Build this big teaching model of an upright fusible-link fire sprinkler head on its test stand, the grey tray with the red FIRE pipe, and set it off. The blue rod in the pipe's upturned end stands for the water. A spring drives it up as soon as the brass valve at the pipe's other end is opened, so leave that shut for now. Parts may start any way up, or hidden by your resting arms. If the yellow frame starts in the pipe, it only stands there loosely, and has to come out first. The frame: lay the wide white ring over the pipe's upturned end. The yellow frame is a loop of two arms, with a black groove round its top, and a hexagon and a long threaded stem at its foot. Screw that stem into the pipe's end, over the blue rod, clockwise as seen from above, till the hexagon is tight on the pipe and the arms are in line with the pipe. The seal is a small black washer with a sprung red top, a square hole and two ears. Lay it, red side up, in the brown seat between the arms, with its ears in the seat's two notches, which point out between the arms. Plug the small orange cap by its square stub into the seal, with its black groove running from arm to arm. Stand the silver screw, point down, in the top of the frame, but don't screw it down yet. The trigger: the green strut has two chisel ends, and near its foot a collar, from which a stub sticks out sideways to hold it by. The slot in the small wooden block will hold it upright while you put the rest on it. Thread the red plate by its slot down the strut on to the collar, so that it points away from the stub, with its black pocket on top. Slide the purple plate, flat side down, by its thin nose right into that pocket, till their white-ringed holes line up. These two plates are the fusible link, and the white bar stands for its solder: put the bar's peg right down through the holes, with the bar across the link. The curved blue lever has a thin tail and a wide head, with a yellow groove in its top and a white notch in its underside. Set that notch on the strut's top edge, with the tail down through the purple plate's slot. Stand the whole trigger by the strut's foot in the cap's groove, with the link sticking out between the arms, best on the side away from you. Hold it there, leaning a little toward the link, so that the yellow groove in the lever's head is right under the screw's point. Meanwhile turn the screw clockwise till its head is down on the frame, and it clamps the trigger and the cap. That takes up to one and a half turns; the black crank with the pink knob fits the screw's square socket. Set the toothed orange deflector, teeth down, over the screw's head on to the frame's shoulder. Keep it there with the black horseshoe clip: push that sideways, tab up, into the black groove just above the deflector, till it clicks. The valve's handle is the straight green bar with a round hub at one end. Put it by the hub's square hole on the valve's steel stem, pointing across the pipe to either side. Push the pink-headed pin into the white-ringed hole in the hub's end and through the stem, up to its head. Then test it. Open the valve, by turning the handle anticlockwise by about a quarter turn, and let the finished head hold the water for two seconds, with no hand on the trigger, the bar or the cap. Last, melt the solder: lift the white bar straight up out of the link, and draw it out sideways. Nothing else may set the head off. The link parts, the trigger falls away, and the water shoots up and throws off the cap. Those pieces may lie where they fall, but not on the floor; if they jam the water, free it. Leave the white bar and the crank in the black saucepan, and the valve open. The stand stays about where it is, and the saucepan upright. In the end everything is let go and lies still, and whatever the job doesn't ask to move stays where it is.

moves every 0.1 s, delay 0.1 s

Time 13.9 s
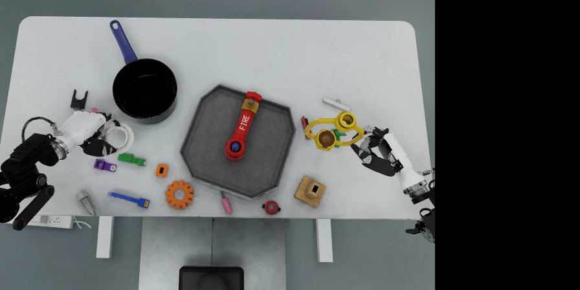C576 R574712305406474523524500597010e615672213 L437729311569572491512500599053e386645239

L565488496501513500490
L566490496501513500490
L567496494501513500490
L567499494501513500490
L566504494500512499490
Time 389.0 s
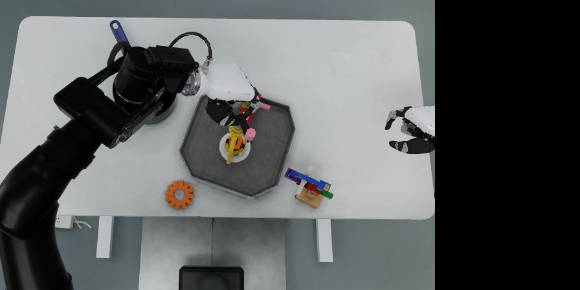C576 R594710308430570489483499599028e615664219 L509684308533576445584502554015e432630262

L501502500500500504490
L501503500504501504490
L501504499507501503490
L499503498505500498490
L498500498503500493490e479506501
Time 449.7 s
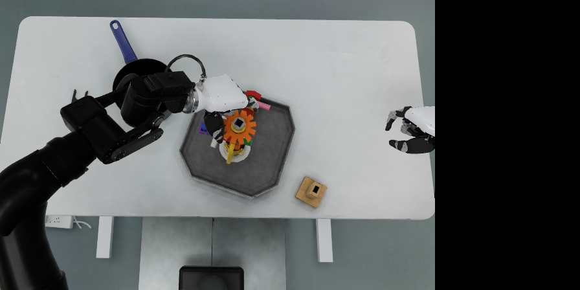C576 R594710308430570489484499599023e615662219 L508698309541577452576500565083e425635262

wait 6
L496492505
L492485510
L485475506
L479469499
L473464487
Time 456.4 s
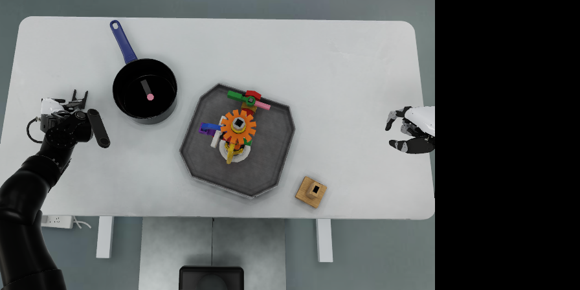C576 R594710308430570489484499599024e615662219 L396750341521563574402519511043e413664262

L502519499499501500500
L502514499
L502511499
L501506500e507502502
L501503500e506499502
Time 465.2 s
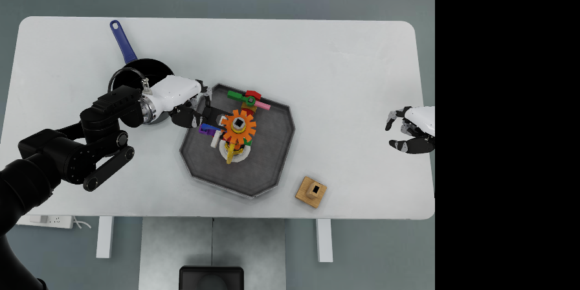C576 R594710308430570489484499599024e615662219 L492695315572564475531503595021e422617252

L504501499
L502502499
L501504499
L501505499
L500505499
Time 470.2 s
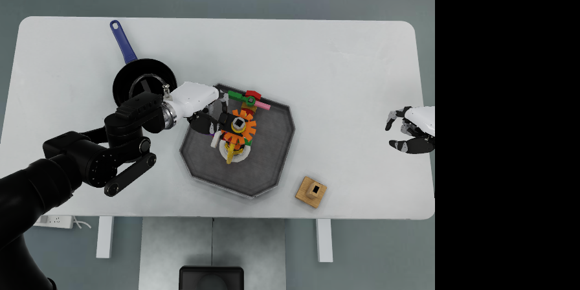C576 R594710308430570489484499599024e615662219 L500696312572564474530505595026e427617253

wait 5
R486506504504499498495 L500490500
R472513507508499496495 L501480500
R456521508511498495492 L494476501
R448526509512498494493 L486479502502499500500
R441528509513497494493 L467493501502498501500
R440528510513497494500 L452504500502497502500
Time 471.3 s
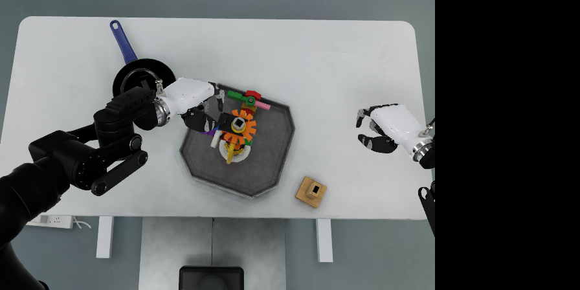C576 R574719314438578505481479596013e614670218 L494690311571566474530505595026e422614249

R439528510514497495491 L442509499502497501500
R439526511514497496493 L440508499502497501500
R438526511513497496500 L438509500502496501500
R437525512514497495500e472538524 L440508500502497501500
R440523512514497496500e469535523 L440508499502497501500
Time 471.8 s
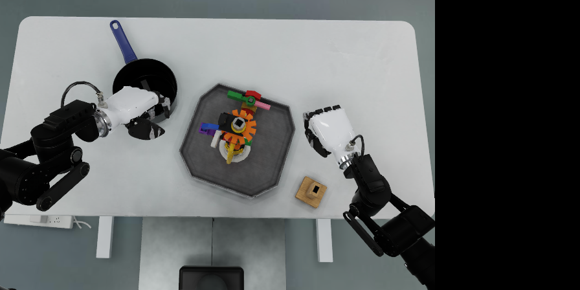C576 R546733319448582524474458587000e605688225 L463697309568570479527504596026e406615240

R444521512512497496500 L439509499502496501500e464513479
R453518510510498497500 L439510499502496501500e466515479
R460514508508498498500 L437512500501496501500
R479509512505499498500 L438512499502496501500
R492503517 L438512499502496501500
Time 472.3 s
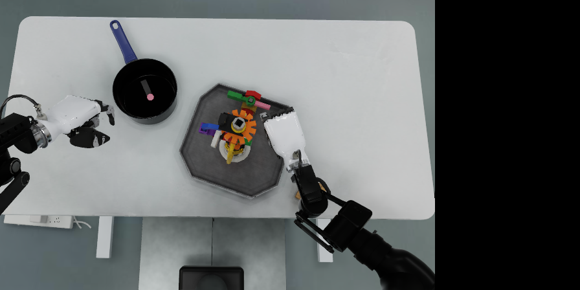C576 R527742323452580536468446578000e592699232 L435702307565574483524502597026e393620232

R502499522 L440511499502496501500
R505498523 L441512500502496502500
R504498514 L451511499502497502500
R501498505 L459510498501497501500
R499499501 L468507499e491512495
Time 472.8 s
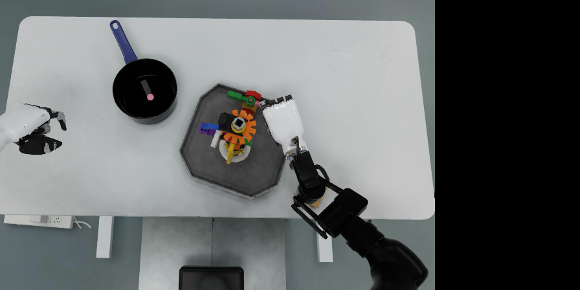C576 R528742331452580537468445577000e588699236 L407708305564576488519499598026e386626227

R499499501e501495505 L473507499500498501500e492511496
R499498501e501495505 L484506498
R501498502 L494502499
R501498501 L500499500
hold
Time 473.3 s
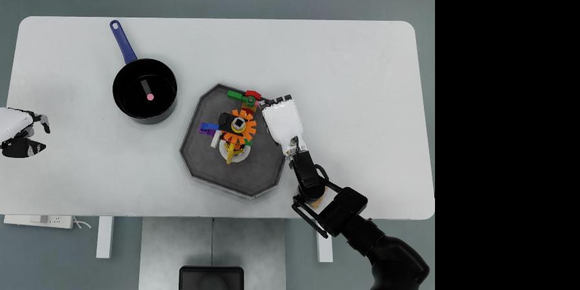C576 R528742331452580537468445577000e588698237 L400710304563577489517500598026e384629226

hold
L500498502
L500498502
L501499501
hold
hold
L500499501
L500499501
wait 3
R501500504
R502500507
R502500509
R501500509
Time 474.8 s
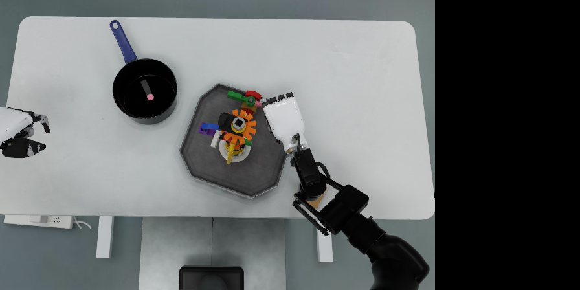C576 R529742334452580537468445577000e587698239 L400710304563577489517500598026e384629226

R502500512
R503500514
R503500516
R502500516
R500500516
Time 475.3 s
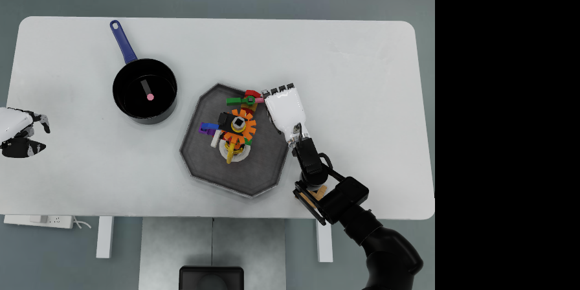C576 R529742340452580536467445577000e584697241 L400710304563577489517500598026e384629226

R498500516
R495499515
R492499514
R490500512
R488500510
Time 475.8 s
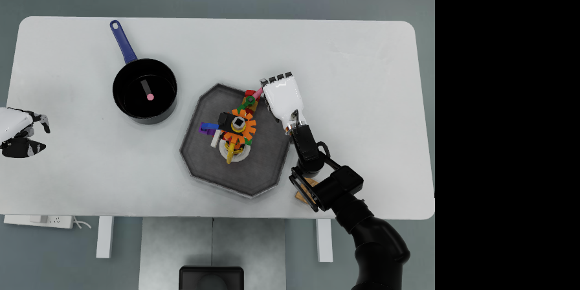C576 R528742347452580537468445577000e579697246 L400710304563577489517500598026e384629226

R488500507
R489500506
R492500503
R495500501
R497500499
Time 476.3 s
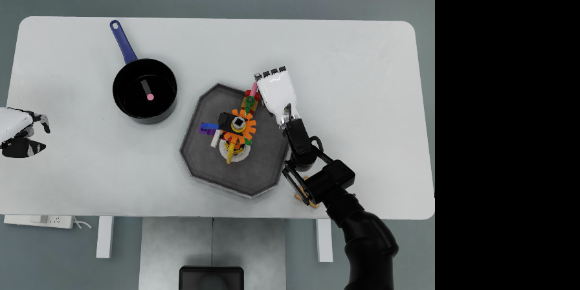C576 R525742350452580537468445577000e574696249 L400710304563577489517500598027e384629226

R498500499
R498501499
R498501499
R498501499
R499501499
R499501499
R498501499
R499502499
R499502499
R499501499
hold
R498501499
R499502499
R499502499
R499501499
R499501499
R499501499
R499502499
R499502499
R499502499
R499501499
hold
R507501497
R516501494
R528501491
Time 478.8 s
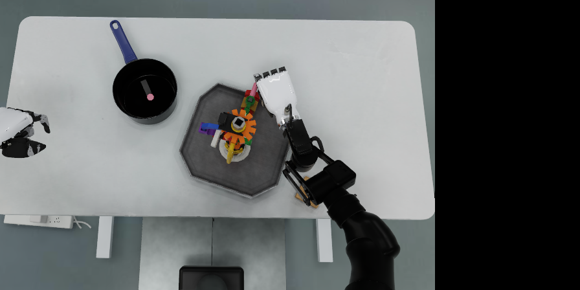C576 R526741349451579537468445577000e576696248 L400710304563577489517500598027e384629226

R534501489
R523501493
R510501497
hold
hold
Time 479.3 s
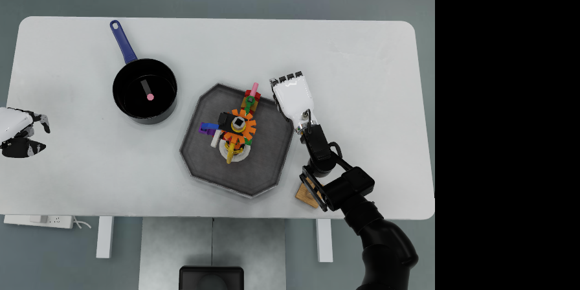C576 R535741347452580537468445577000e584695244 L400710304563577489517500598027e384629226

hold
R512494492496501502514 L510501499495496496500
R524488483492501504507 L520503497491491492500
R539481476490502505507 L530505496487488489500
R546478472488502505506 L535505495484486486500
R550476470487502505510 L536506494483487486500
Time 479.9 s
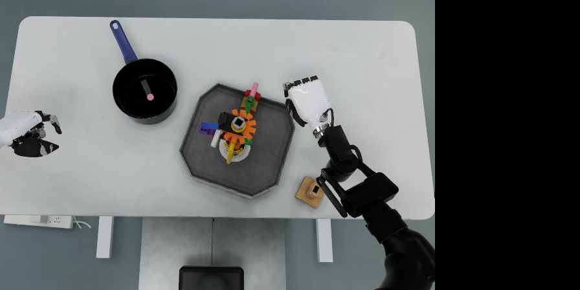C576 R547735338446580525473455585006e595689237 L410711304577563491500514599027e385628227

R550476470486502505509 L535508493482486486500
R550476470486502505512 L536508494482486486500
R550476470487502505510 L536509493482487486500
R550476470487502504507 L536509492482486486500e504505511
R550476470486502504500 L536509492482486486500e504505511
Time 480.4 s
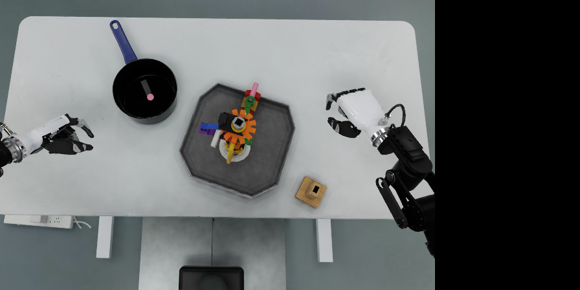C576 R568724324438578507479474594019e610675227 L427713303592538499484542589027e388628233

R548477472487502505500 L534511491482486486496
R546477475489503504500 L535510492482486487500
R537481479491502503500e505476491 L536509492482486486500
R531483484492502503500 L536509492483487486500
R524487487494502503500 L535510492482486486500
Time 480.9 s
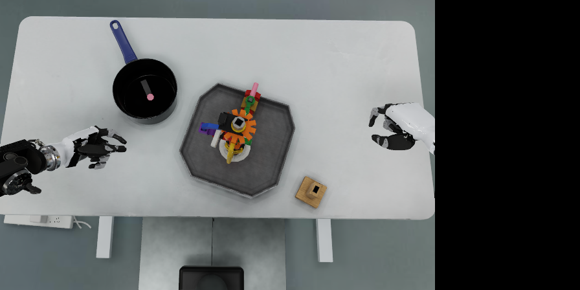C576 R590714310431572491482496598020e615662219 L447716302597511521478574563027e391631239

R519488491496501502500 L535510492482486486500
R510495494497500501500 L535510491482486487500
R504498499 L536511491482486486500
L537510490482487486500
L535511490482486486500
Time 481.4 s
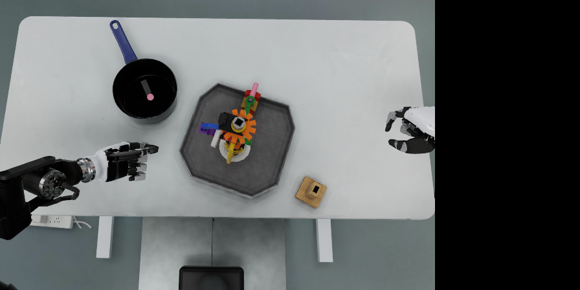C576 R594711308429570489483499599020e615659219 L465718300588494547489594532027e395637247

L536510491483486486500
R500500500 L536511491482486486500
L534510491483487487500
L532510490484488488500
L526509491487490490500
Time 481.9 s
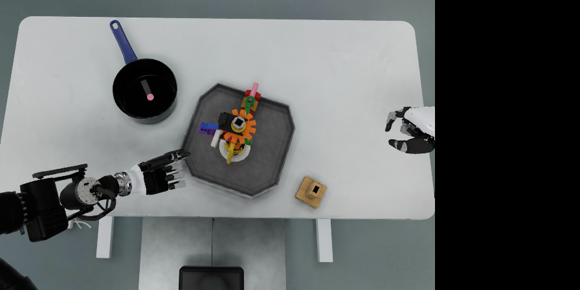C576 R594710308429570489483499599020e615659219 L483721299570489571511599504027e399645253

L522508492489492492500
L520505502494496495500
L520502510497499498500e511511508
L512501509
L503503501
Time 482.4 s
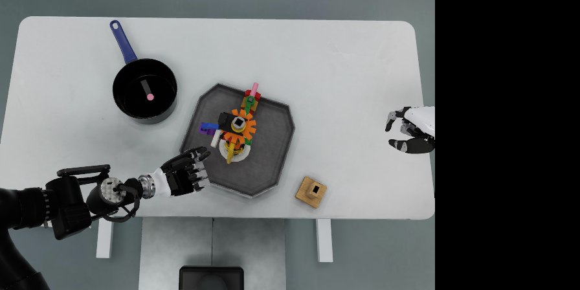C576 R594710308430570488483499599020e615659219 L492722301563491577519598496027e404651257

L500503499
L500502499
L500502499
L500502499
L500502499
L500502499
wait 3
L504500507
L510500514
L512498512
L509497507
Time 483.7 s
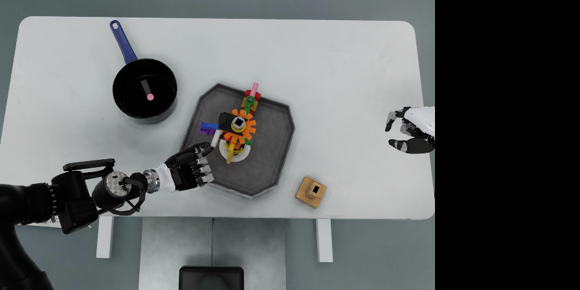C576 R594710308430570488483499599020e615659219 L494723304563492577519598495027e406652259

L505497503
L503497502
L502498501
L502498501
L502497501
L501497500
L501497500
L501497501
L501497501
L501497501
L501497501
L501498501
L501498501
L501497501
L501497501
L501498501
L501498501
L501497501
L501497501
L501498501
L501498501
L501497501
L501497501
L501498501
L501498501
L501496502
L502494503
L502494502
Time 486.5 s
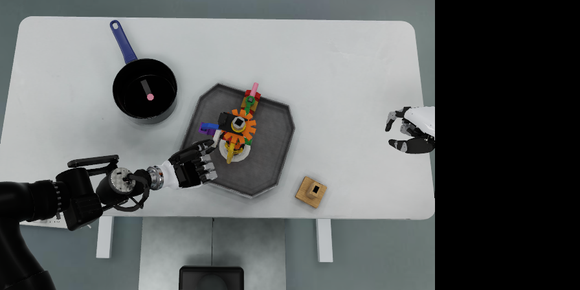C576 R594711308430570488483499599020e615659219 L495723305563492577519598495027e407652259

L501496502
L501497501
L501497501
L500497501
L500497501
L501497501
L501498501
L501498501
L501497501
L501497501
L501497501
L501498501
L501498501
L501498501
L501498501
L501498500
hold
L500499500500500500474
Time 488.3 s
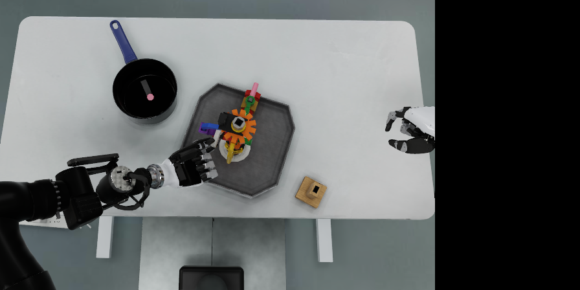C576 R594711308430570488483499599020e615659219 L495722306563492577519598495027e407651259

L500499500500500500474
L500499500500500500494
L500499500500500500494
L500499500500500500494
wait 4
L500494501
L499488501
L496489493
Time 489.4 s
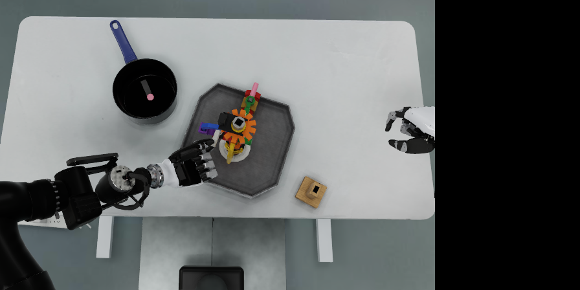C576 R594711308430570488483499599021e615659219 L495720306563492577518598495010e407650259

L494491485
L488497476
L485501470
L484503467
L484503467
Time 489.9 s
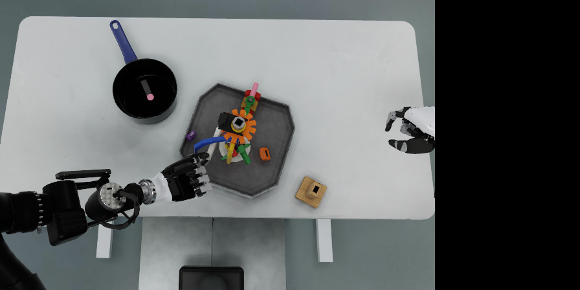C576 R594711308430570488483499599021e615659219 L492717295564491577519598495010e401647255

L489503481
L495502494
L498503500
L499503499
L498503499
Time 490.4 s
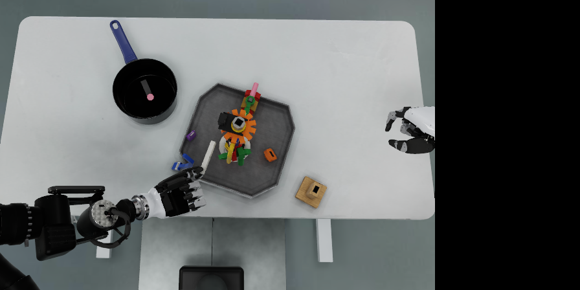C576 R594711308430570488483499599021e615659219 L489717288563491577519598495010e398647253

L499503499
L499503499
L499503499
L499503499
L499503499
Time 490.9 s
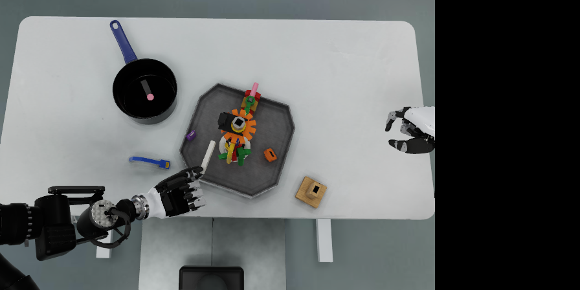C576 R594711308430570488483499599021e615659219 L489717288563491577519598495010e398647253

L499503499
L499503499
L499502500
hold
hold
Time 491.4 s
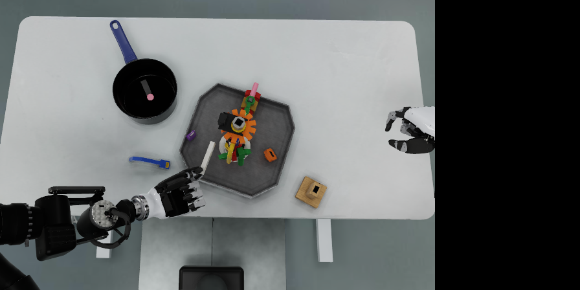C576 R594711308430570488483499599021e615659219 L489717288563492577519598495010e398646253

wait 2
L495500506503505505494
L490500512507510511494
L485497522510514515494
L483497525511517517494
L482496529513517517494
L483497527513517517494
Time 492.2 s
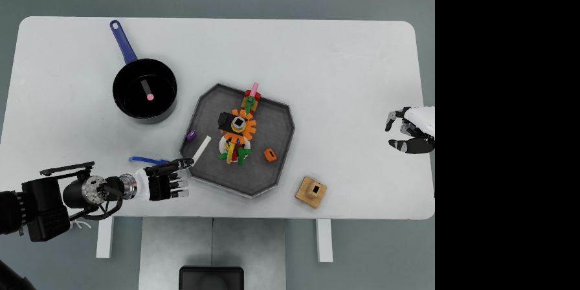C576 R594711308430570488483499599021e615659219 L481719296583502556492599507010e401638252

L484498525512517518494
L485498525512517518494
L485497525512518517494
L485497524511518517494
L485498523511517518494
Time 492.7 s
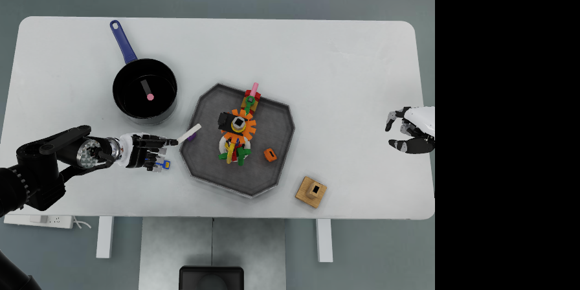C576 R594711308430570488483499599021e615659219 L472720306592521532469590530010e407632254

L487499523511518517494
L487499523511518517494
L486499523511518518494
L486499522511518518494
L487499522511518517494e529494505
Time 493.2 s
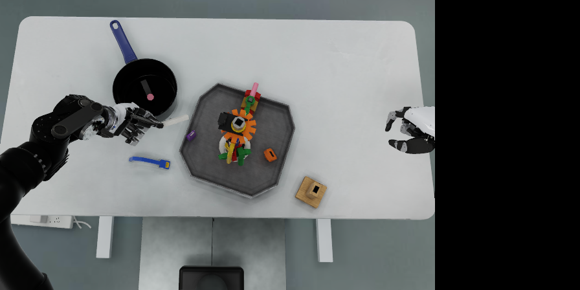C576 R594711308430570488483499599021e615659219 L461720318586551507455566560010e419629258

L487500522511518517494e530495504
L491498522512519517494
L489499521511519517494
L487500521511518517494
L488500522511518517494
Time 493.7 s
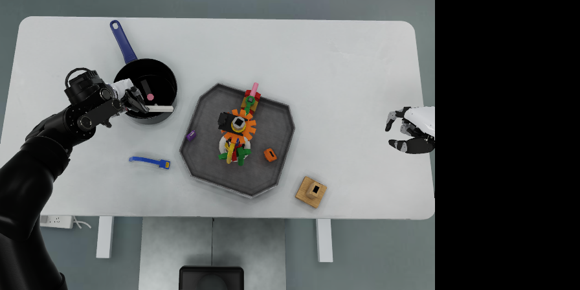C576 R594711308430570488483499599021e615659219 L452721329564577494462539584010e430628260

L488500521510518517494
L489501520510517516494
L489502518509515515494
L492502514507512512494
L494502511505510509494
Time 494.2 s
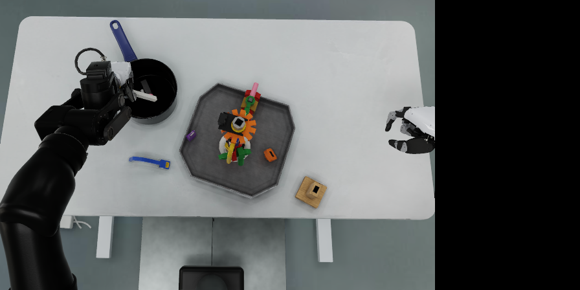C576 R594711308430570488483499599021e615659219 L444721338536593493480516597010e436631262

L497516506503506505494
L500529502
L501540498e494527509
L500541499e492531509
L498537498
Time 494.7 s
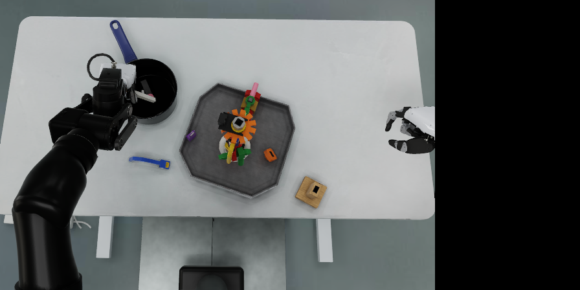C576 R594711308430570488483499599021e615659219 L443734341531595494485512598010e437639265

L499532498
L503518499
L504508498
L504500500
L504500500
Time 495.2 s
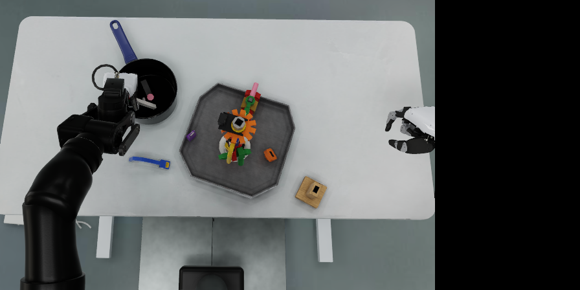C576 R594711308430570488483499599021e615659219 L442742340531595493484512598010e436646266

L504500500
L503500500
L503500500
L503499500
L503499500
L503499501
L503499501
L503499501
L503500500
L503500500
L503500500
L503499500
L503499500
L502499500
L502499501
L502499501
L502499501
L502500500
L502500500
L502499500
L502499500
L502499501500500499517
L502499501501500499517
L502499501501500499512
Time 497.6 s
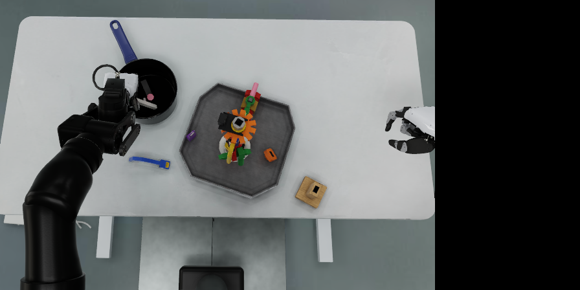C576 R594711308430570488483499599021e615659219 L442742340531595493484512598016e436646266

hold
L501499501
L501499501
L501499501
L501499501
L501499501
L501499500
hold
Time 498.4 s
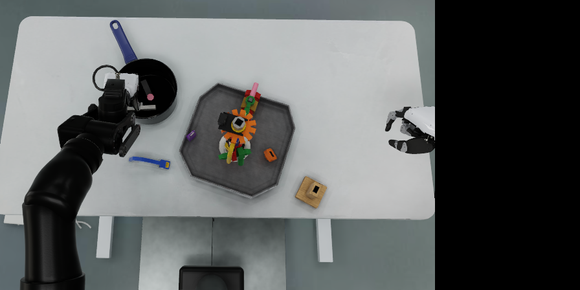C576 R594711308430570488483499599021e615659219 L443742340532595494484512598017e436645266

hold
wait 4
L500483500
L500467500
L500456503
L500456503
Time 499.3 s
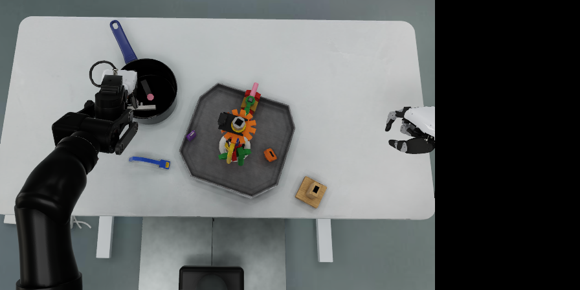C576 R594711308430570488483499599021e615659219 L443732340532595493485512598017e434639264

L496463499501501499500
L491470495502502497500e481476490
L476479484502504494500e464475485
L465484477502505491500
L453487470502505490508
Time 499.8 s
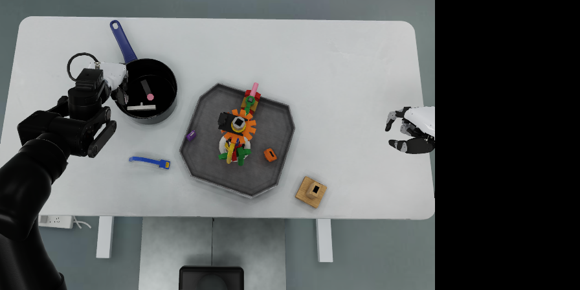C576 R594711308430570488483499599021e615659219 L436720333538592493493511599017e423627257

L451486468503506489508
L450486466503506488508
L451485467503506487505
L453486469503506488500
L456488472503505489500
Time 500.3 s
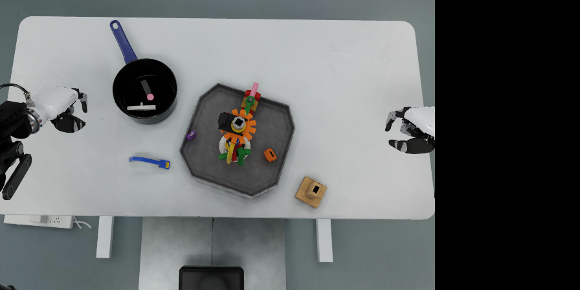C576 R594711308430570488483499599021e615659219 L415713315554584490511505599024e400622241

L463490478503504491500
L468492481502503493500e473512475
L474495485501502495500e478512479
L478497487501500495500
L487500492
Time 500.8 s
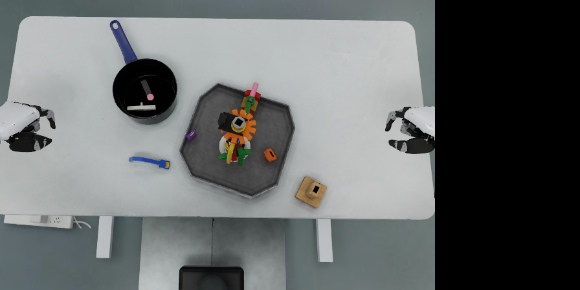C576 R594711308430570488483499599021e615659219 L401709306563577489519499598024e388626230

L494501497
L498502498
L498502499
L498502499
L499502499
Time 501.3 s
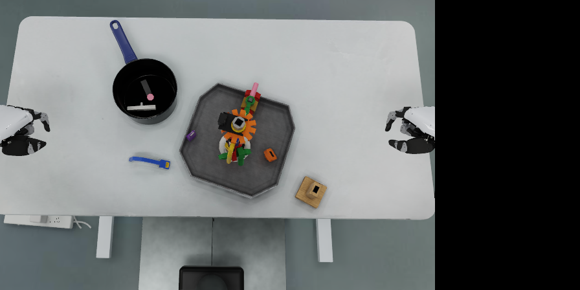C576 R594711308430570488483499599021e615659219 L400709305563577489518499598024e387627228

hold
L499501499
L499501499
hold
L499501499
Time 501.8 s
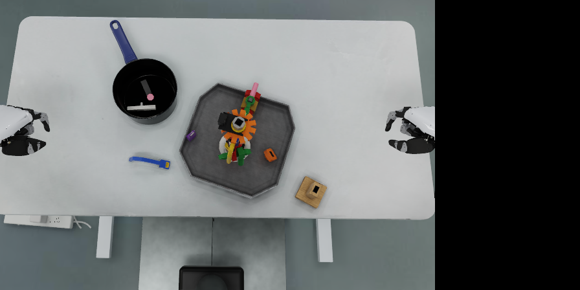C576 R594711308430570488483499599021e615659219 L400709305563577490518499598024e387627228

L499501499
L499501499
L499502499
hold
hold
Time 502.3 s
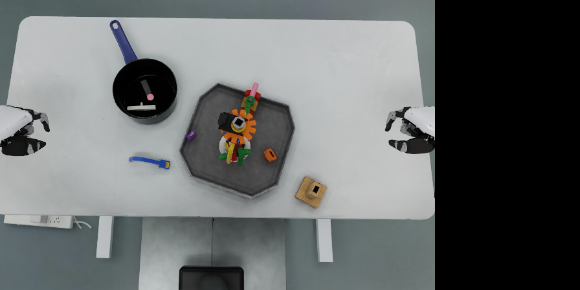C576 R594711308430570488483499599021e615659219 L400709305563577489518499598024e387627228

hold
hold
hold
hold
hold
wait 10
done
